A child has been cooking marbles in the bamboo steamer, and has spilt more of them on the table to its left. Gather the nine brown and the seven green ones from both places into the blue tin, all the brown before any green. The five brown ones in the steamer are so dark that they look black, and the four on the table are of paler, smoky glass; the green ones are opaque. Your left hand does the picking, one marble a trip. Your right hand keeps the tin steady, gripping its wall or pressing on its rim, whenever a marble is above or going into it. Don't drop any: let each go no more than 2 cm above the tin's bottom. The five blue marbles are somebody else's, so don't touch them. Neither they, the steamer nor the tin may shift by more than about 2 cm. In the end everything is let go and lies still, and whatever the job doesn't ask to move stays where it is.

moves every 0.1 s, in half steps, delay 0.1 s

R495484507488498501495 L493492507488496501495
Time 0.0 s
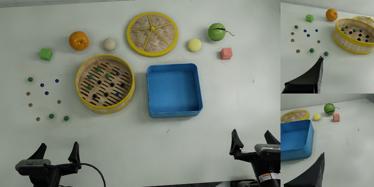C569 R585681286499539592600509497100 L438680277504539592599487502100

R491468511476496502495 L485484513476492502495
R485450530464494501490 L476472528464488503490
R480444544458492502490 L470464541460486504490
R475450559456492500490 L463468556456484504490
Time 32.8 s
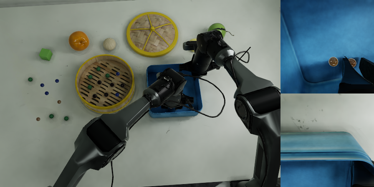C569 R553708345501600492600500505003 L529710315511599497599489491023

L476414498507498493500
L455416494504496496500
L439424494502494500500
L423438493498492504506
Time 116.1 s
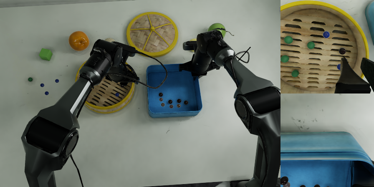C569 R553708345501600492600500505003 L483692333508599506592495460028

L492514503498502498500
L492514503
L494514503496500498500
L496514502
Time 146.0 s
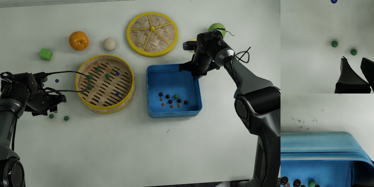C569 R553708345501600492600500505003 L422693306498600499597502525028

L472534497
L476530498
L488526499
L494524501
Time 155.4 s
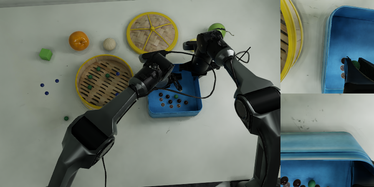C569 R553708345501600492600500505003 L517698332507598516599491512015

L511550505498502502500
L511538505
L508534503500502502500
L508532503
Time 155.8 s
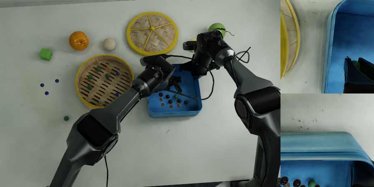C569 R553708345501600492600500505003 L517705332505599514599493512015

L508530503500502502500
L508530503498502502500
L508530503
L504526502
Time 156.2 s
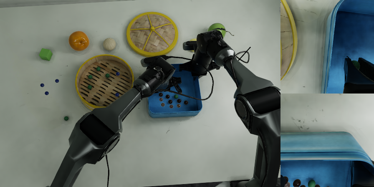C569 R553708345501600492600500505003 L518708333505599513599493512015

L504522498498502504514
L504516498498502502507
L504514498
L502514498
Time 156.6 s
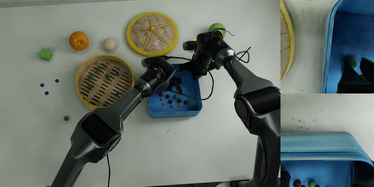C569 R553708345501600492600500505003 L518709333505599513599494512025

L502514498
L502512498
L502506498
hold
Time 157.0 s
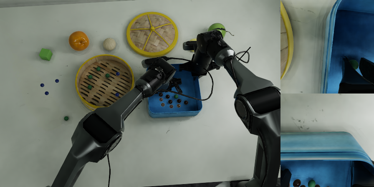C569 R553708345501600492600500505003 L518710333504599512599494512022

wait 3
L500478500504500498500
L500456500508500495500
L494416499511502493500
L492380501515502489500
L480380498511502491506
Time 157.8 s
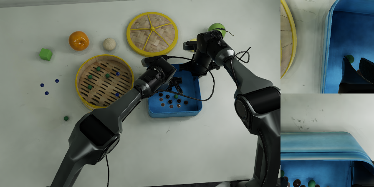C569 R553708345501600492600500505003 L518704332506599515599492511022

L467398491506500495506
L440442479496500502500
L419476473491500507500
L407494472489500507500
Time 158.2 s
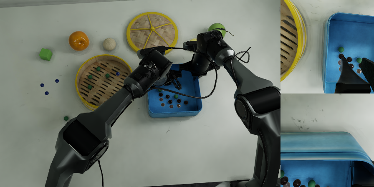C569 R553708345501600492600500505003 L514688331509598519599489510028

L407498470487500507500
L411494470488500505500
L415492472488500505500
L415492472488500503500
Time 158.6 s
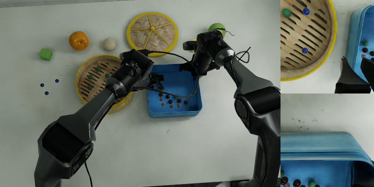C569 R553708345501600492600500505003 L499688326503599512599496510028

L413494470490500501500
L413496468490500501500
L415496468492500501500
L417496469
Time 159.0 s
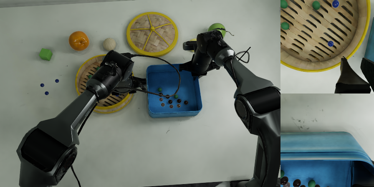C569 R553708345501600492600500505003 L485688322500600506600499509028

L419496471496500498500
L417496473
L417496475498500496500
L419496473498500496500
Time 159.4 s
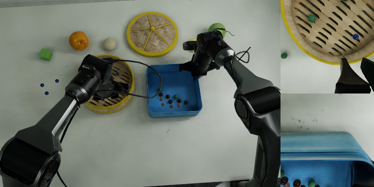C569 R553708345501600492600500505003 L472687317499600503600501509028

L419498473498502496500
L419502473498502498500
L421504473
L421508473498500498500
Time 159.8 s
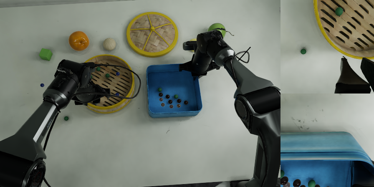C569 R553708345501600492600500505003 L457687312499600500600501508028

L419512473
L421516473
L425524475
L430528476500500496500
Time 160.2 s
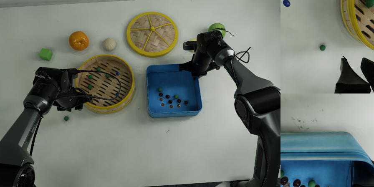C569 R553708345501600492600500505003 L443689307498600498600502507028

L454522484
L467528487
L475534490
L475536490
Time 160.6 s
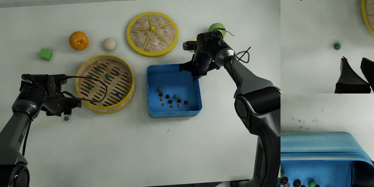C569 R553708345501600492600500505003 L435693305499600497600501506028

L479532494
L488532495
L496532496
L500530496
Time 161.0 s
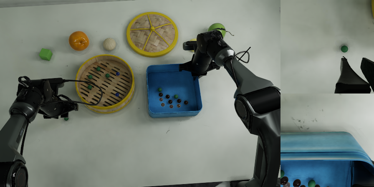C569 R553708345501600492600500505003 L431697304499600498600501506028

L500528496
L500528496
L500526496
L500526496
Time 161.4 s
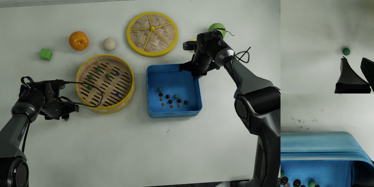C569 R553708345501600492600500505003 L431701304499600499600501506028

L499520494
L499514494
L499510494
L502508496
